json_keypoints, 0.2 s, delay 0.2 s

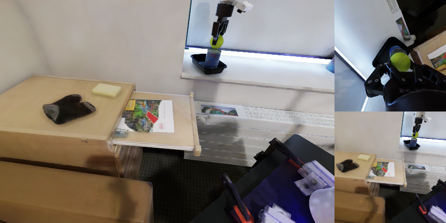R 687 -320 199, -2 0 -100, -34 94 1, 61. Camera 137 358 407, 63 -45 -64, -54 -84 6
{"arm": {"points": [689.5, -320.2, 319.3, 701.3, -357.9, 199.0, 673.5, -282.3, 199.6]}}

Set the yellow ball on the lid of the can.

{"arm": {"points": [689.8, -312.5, 302.8, 696.5, -330.4, 182.7, 682.4, -292.9, 183.0]}}
